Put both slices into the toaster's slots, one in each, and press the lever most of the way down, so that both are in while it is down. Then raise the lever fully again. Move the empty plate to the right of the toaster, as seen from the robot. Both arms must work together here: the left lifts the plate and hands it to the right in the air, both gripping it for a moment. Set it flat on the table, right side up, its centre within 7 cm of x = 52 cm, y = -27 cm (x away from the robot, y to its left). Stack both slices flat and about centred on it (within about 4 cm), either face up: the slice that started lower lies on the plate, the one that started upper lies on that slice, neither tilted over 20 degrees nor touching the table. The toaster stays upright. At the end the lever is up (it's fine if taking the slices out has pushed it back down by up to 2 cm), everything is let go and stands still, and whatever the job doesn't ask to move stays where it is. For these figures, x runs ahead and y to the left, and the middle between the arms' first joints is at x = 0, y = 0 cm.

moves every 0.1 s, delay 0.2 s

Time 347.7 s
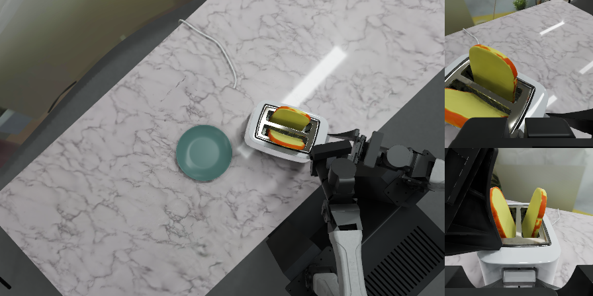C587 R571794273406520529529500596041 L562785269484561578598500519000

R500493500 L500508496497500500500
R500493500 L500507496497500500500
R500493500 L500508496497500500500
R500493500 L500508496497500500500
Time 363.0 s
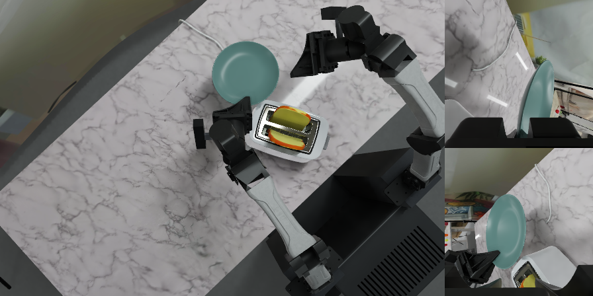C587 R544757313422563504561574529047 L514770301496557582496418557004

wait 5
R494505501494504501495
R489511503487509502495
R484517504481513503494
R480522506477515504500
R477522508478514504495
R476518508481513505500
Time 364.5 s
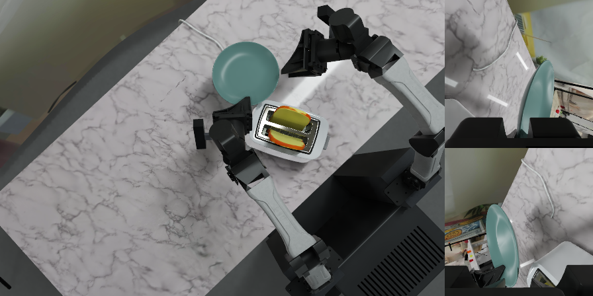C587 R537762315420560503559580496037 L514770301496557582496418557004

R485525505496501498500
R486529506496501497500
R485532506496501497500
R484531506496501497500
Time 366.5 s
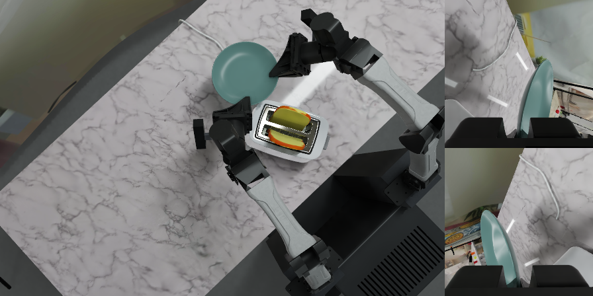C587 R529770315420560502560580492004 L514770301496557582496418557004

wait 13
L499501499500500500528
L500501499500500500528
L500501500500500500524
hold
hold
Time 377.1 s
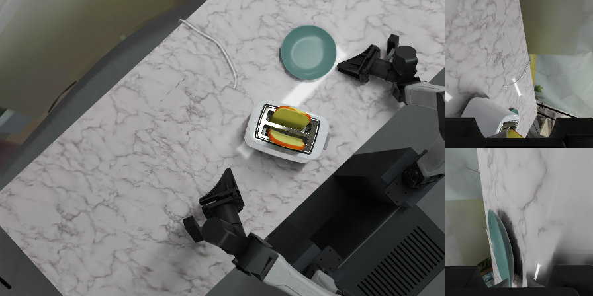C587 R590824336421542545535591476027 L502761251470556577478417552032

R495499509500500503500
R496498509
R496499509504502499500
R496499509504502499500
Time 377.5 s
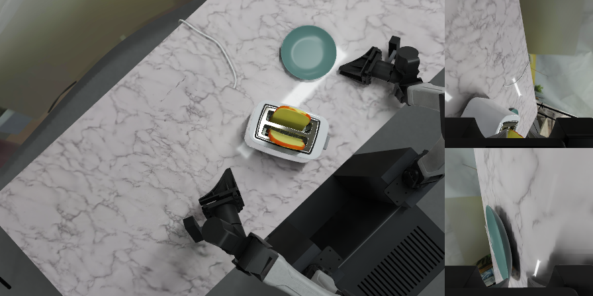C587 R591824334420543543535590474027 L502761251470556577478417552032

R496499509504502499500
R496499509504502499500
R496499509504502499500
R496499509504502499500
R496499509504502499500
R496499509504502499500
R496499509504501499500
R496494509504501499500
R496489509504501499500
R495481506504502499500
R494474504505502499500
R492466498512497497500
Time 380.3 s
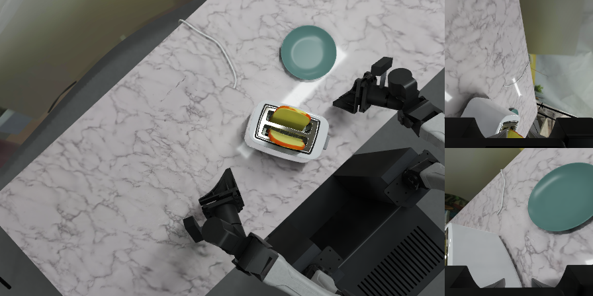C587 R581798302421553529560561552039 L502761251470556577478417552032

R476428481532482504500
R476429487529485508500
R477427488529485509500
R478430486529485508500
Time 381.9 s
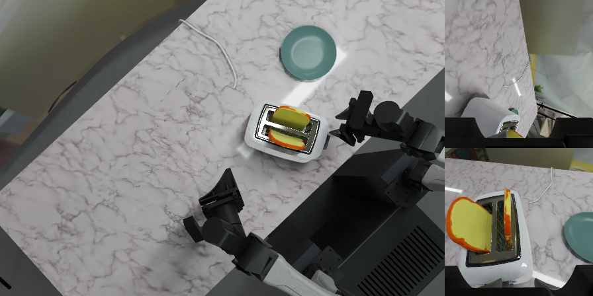C587 R574779284423560523538513592046 L502761251470556577478417552032

R484471503506498513500
R487484502503498509500
R490492502502498506500
R492495501501499504500
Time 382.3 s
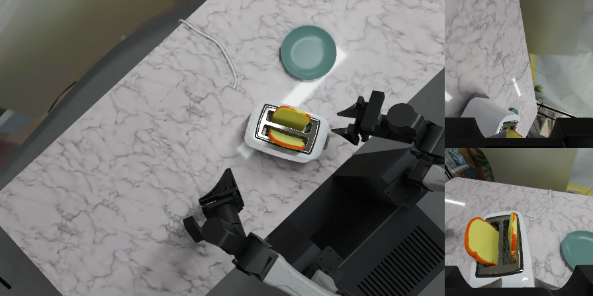C587 R572769285416549525535512593046 L502761251470556577478417552032

R495499501
R498502501
R500505501
R501506500
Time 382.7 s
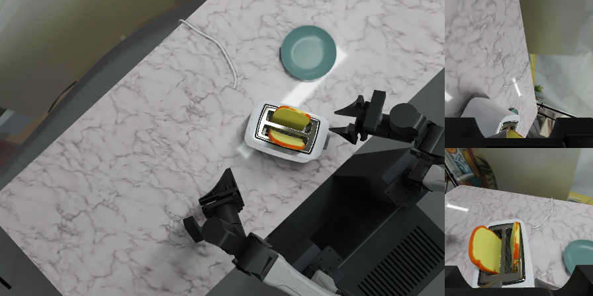C587 R570767285414544525534512593046 L502761251470556577478417552032

R501506499
R501506499
R501506500
R501506500
R502505500
R502504499
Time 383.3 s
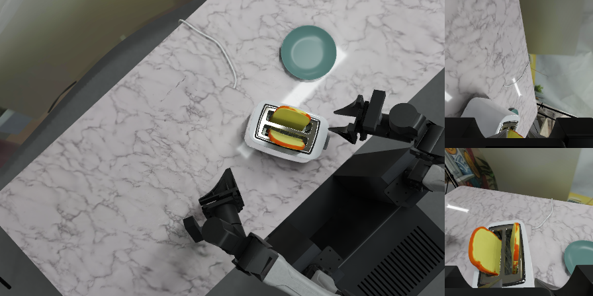C587 R569767285414544525534512593046 L502761251470556577478417552032

R502502500
R501502500
hold
hold
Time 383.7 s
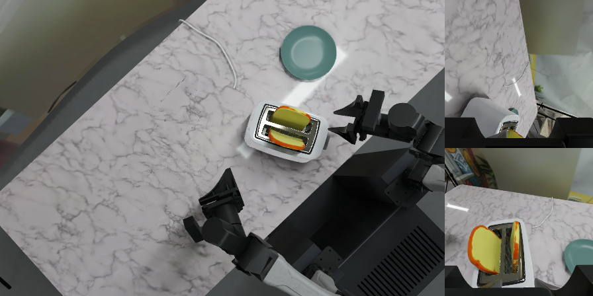C587 R569768285414545525534512593046 L502761251470556577478417552032

R487504504495498498494
R473507509491496497494
R473504508491496498500
R472499507492496500500
R475492505495497503500
R477488506497498504500
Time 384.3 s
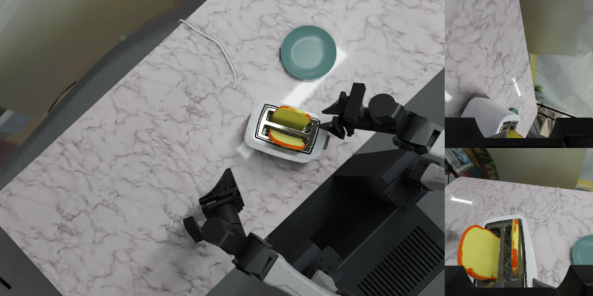C587 R562775287417553518532519593040 L502761251470556577478417552032

R479492505498499504500
R480492504500499504500
R478490505501499505500
R481486505502499506500
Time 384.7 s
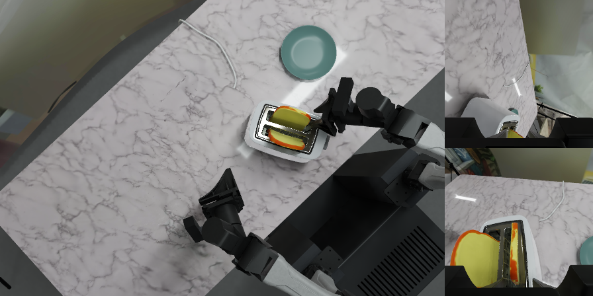C587 R558778288418556515532523592040 L502761251470556577478417552032

R482485504503499507500
R483484504503499507500
R482486504503499506500
R482489504503499505500
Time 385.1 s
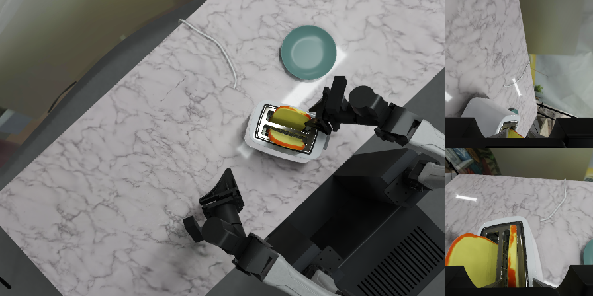C587 R555778289418555514532524592040 L502761251470556577478417552032

R482489505503499505500
R483487505503500505500
R486484506504500506500
R488482505504500506500
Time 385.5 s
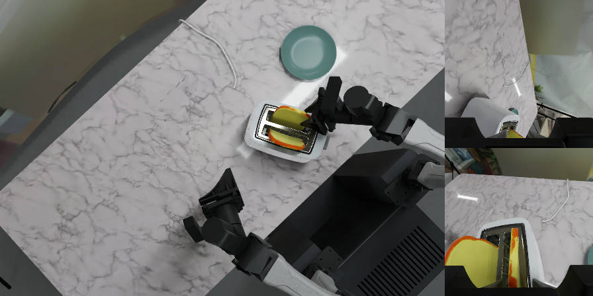C587 R552781289418555513531524592040 L502761251470556577478417552032

R490482505504501506500
R491483505503501505500
R491484505503501505500
R492485504503500504500
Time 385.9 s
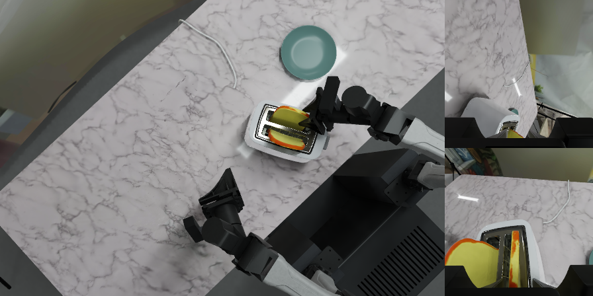C587 R551780289417554513531524592040 L502761251470556577478417552032

R494491504502500503500
R497497502
R500502500
R501504500
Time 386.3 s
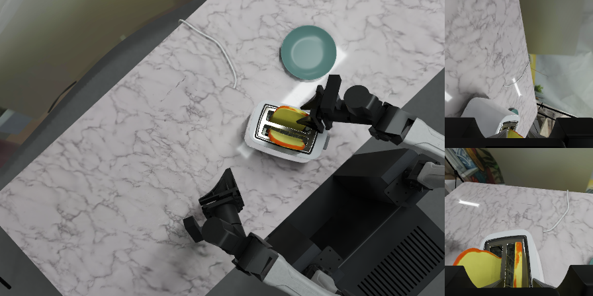C587 R549776290415550515529523593040 L502761251470556577478417552032

R501502499
R501502499
R502502499
R501502499
R501502500
R502502500
R501502499
R501502500
R502502500500500499461
R501502500500500499461
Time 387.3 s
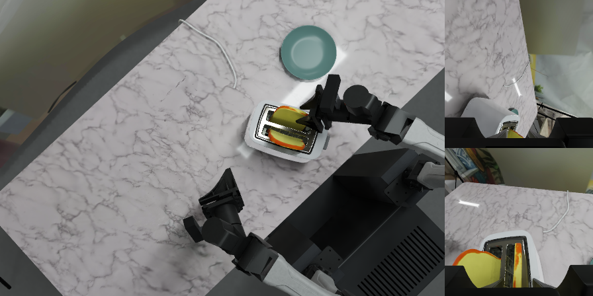C587 R549776290415550515529523593040 L502761251470556577478417552032

R501502500500500499475
R501502500500500499492
R501502500500500499493
R501502499500500499493
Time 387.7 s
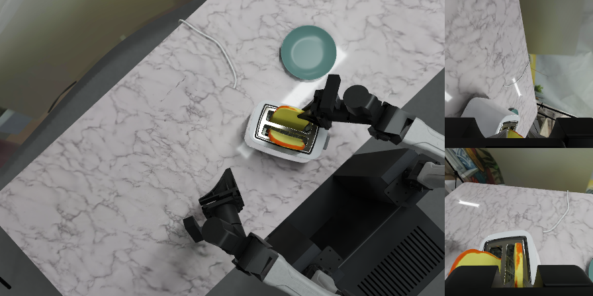C587 R549776290415550515530523593008 L502761251470556577478417552032

R500486496504500498493
R499472494508500497493
R498457492512500496493
R498449492514500497493
R500450493514500496493
R502456493514501494493
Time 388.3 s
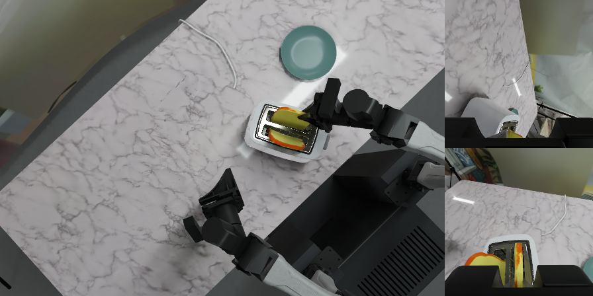C587 R547765288416551519530514594008 L502761251470556577478417552032

R506469504505506497493
R510480515497512501493
R515493529489517505493
R517498538484519509493
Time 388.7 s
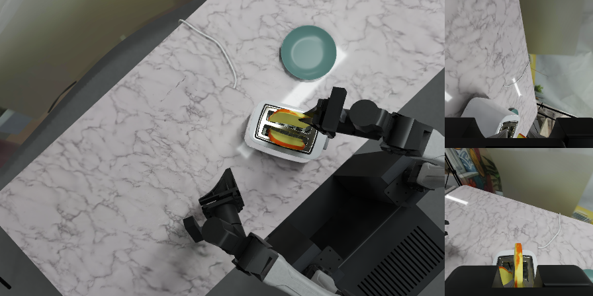C587 R546751286416548524530505595008 L502761251470556577478417552032

R516500542483518513493
R514504541483516515493
R507499525487510514493
R505494523489508517493
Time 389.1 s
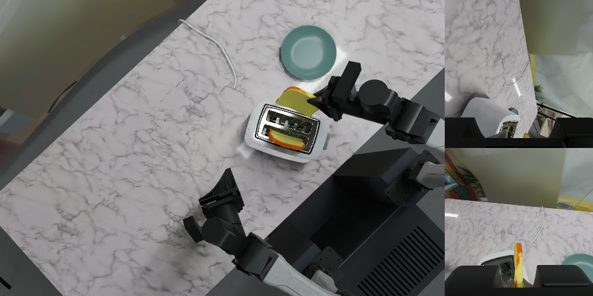C587 R553756301421550535551520584008 L502761251470556577478417552032

R504491525490507520493
R504494523491506519493
R508498528491508518493
R506498527492508519493
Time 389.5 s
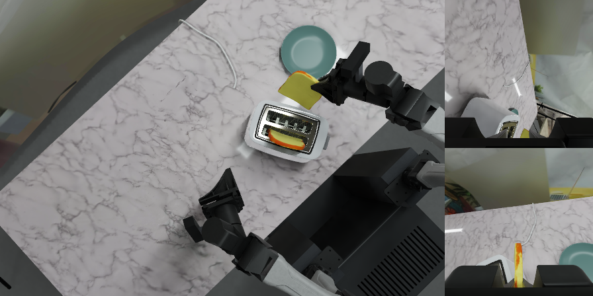C587 R557761310421549538558536573008 L502761251470556577478417552032

R504498524493507519493
R506502526493508518493
R505504527492508519493
R504505526493507518493
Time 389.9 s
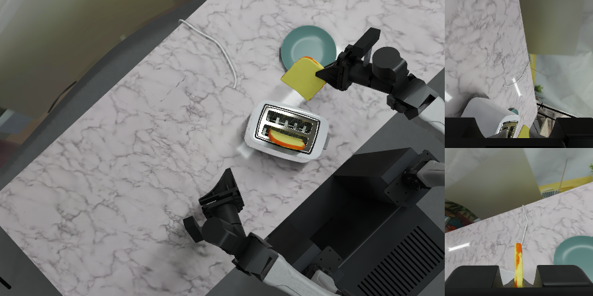C587 R560767319421545542561550561008 L502761251470556577478417552032

R505510527492507518493
R504516528491508517493
R504517527492507517493
R505519527491508517493
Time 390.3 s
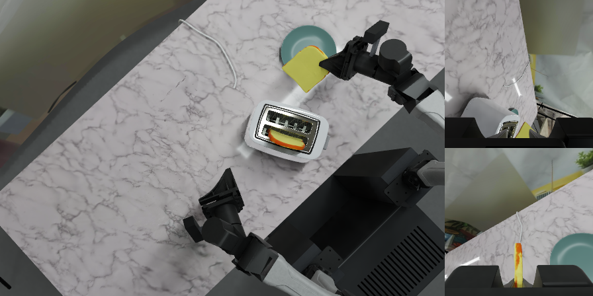C587 R564774327421540547561563549008 L502761251470556577478417552032

R506518528492508517493
R505514526493508517493
R506516526492508517493
R506517526492509517493
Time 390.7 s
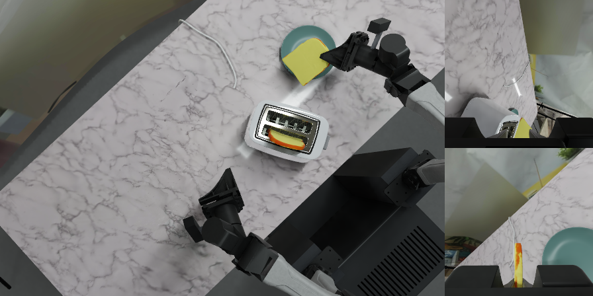C587 R567785336423538551559574533008 L502761251470556577478417552032

R506514523493508516493
R507517523492509517493
R508518523491510518493
R506512519493508516493
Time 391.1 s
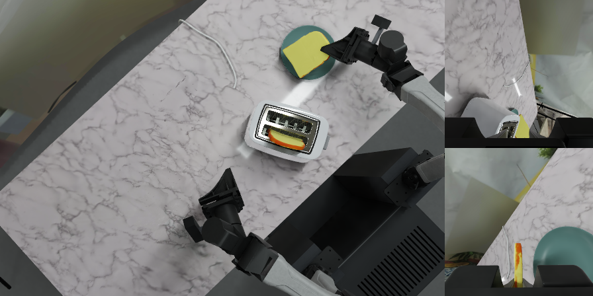C587 R570795343425537555553583518008 L502761251470556577478417552032

R506513516492509516493
R505508514493509516493
R504506513494508515493
R504507510496506511493
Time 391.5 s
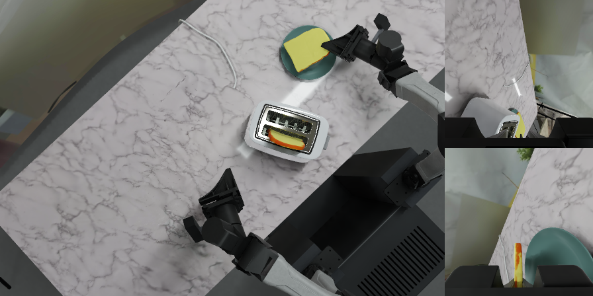C587 R571803348427535558545589503008 L502761251470556577478417552032

R504506507499504508493
R503504504502502506493
R503500503503502505493
R503501503503501504493
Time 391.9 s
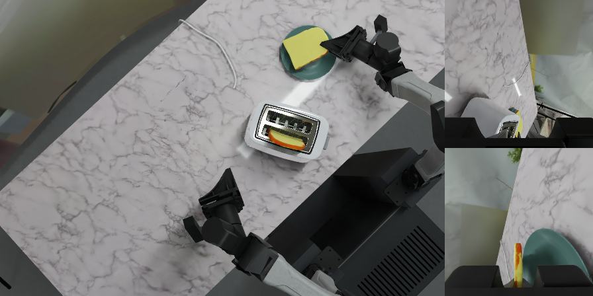C587 R572808350427534559539592496008 L502761251470556577478417552032

R503501503503501503493
R503503503503501503493
R503505502502501503493
R504506502502501503493
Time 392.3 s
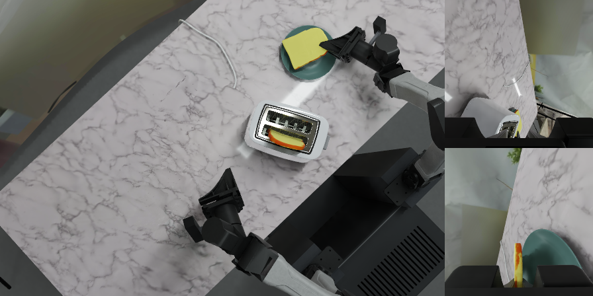C587 R572810350427533560538592496008 L502761251470556577478417552032

R504503501502501503493
R504499501502501503493
R504497501
R504498501
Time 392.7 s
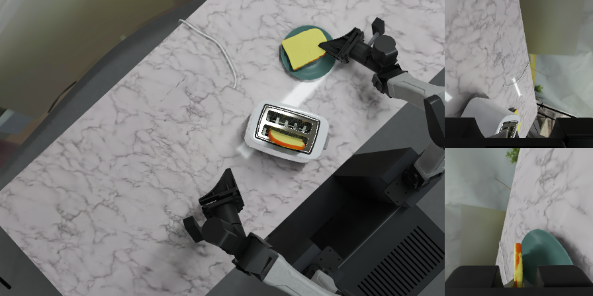C587 R571812350427532560538593497008 L502761251470556577478417552032

R504497501
R504497501
R503498501
R501498501
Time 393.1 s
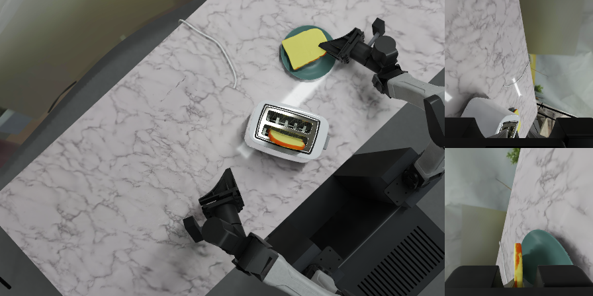C587 R572812350427531561537593497008 L502761251470556577478417552032

R499498500
hold
hold
R500501498
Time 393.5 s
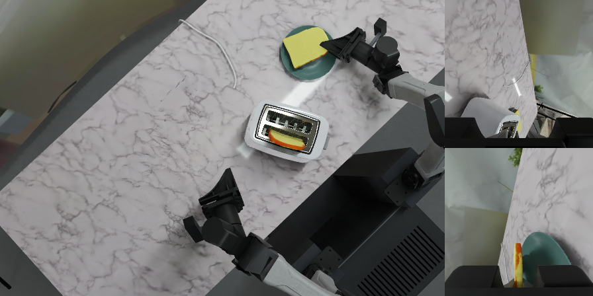C587 R572811351427529562536593498008 L502761251470556577478417552032

R500501498
hold
hold
hold
hold
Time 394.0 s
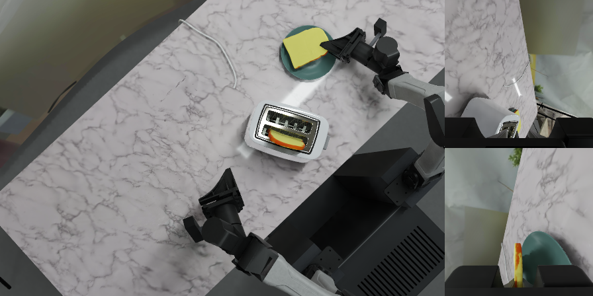C587 R572811350427529561535593498008 L502761251470556577478417552032

R499506501494500495514
R498512501489501490505
R496517502485501486517
R496516504484502483505
R497517502483502482519
R499521497482502482508
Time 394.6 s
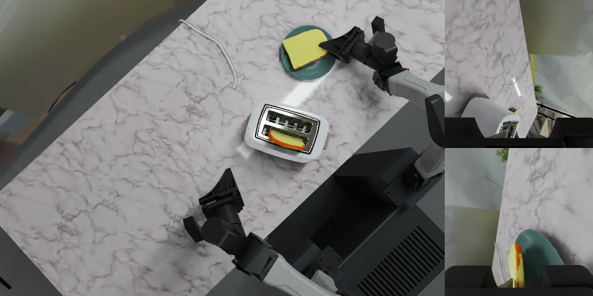C587 R572814352430542558543590487027 L502761251470556577478417552032

R508516489486501485506
R516511482490501489500
R522504478493501491500
R523491477497501494500
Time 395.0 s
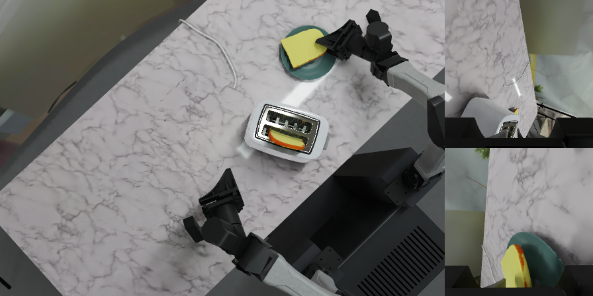C587 R572817351436556552552582476033 L502761251470556577478417552032

R520477478505498494500
R515468478511494494500
R508466473516489492500
R504468469519486490500
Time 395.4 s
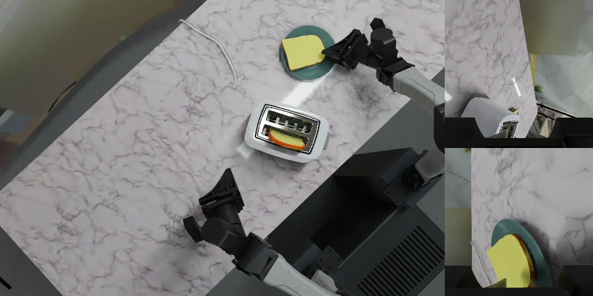C587 R578815343438560550556579475033 L502761251470556577478417552032

R501470464520484488500
R497471460521483487500
R496471459521483487500
R497471459521483487500
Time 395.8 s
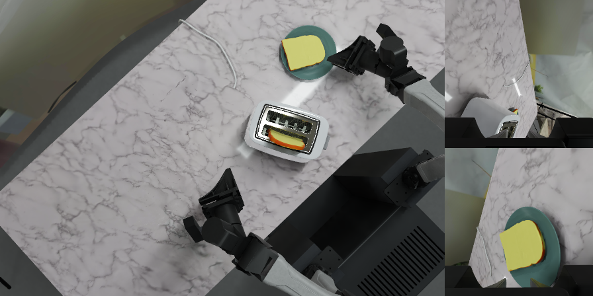C587 R578805334434555551563578499033 L502761251470556577478417552032

R498472459521484486505
R498474459521484486505
R499476457520484486505
R500478457520485486500
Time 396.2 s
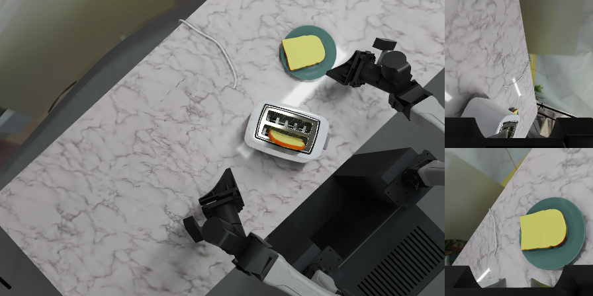C587 R575794321428549550566569527038 L502761251470556577478417552032

R501479457519485485500
R501480458520485485500
R502482459519485485500
R502480461520486486500
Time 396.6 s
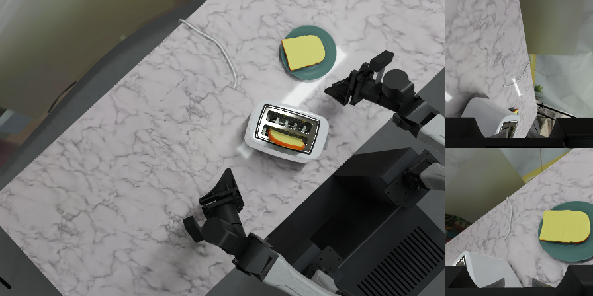C587 R572786307423545545564556553038 L502761251470556577478417552032

R504484475515491489500
R503481475517491490500
R501478473518489491500
R500476466521487490505
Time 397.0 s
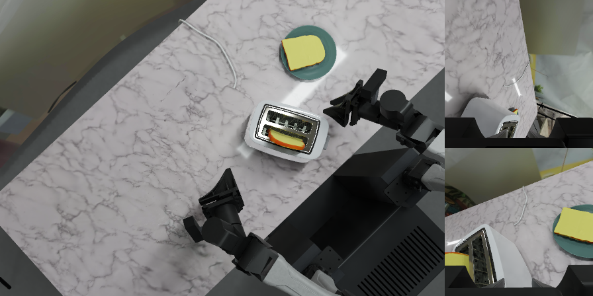C587 R571782296421547540559541569038 L502761251470556577478417552032

R498473461522484490505
R499473464523485490500
R501476466522486490500
R505483480517492492500
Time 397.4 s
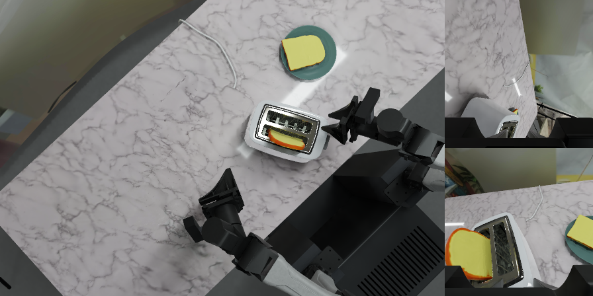C587 R567777282417546533547523585043 L502761251470556577478417552032

R507485483516493492500
R507486485515493493500
R505483483515492493500
R505483487512494496500
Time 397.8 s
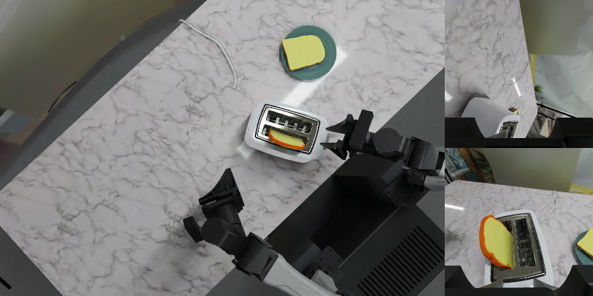C587 R566775274417548529537508593043 L502761251470556577478417552032

R505484491511496497500
R506487493510497497500
R506487492510497497500
R505485492509497497500
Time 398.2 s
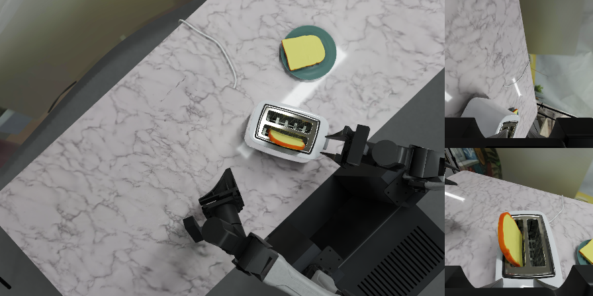C587 R565773269416549526529499596043 L502761251470556577478417552032

R505485494509497498500
R504486496508498498500
R504488495508498498500
R504489495507498498500
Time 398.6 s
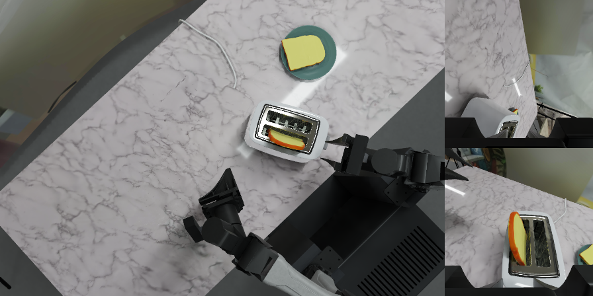C587 R565772265416549524524493597043 L502761251470556577478417552032

R504490498506499498500
R505491501505500498500
R505491503504501499500
R504492503504500499500
